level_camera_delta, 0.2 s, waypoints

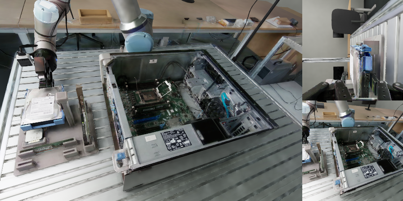R -298 433 381, 34 12 -93, -4 99 12, 46. Camera 501, 12 74 66, 99 -17 0

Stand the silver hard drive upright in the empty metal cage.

R501499498498500500501
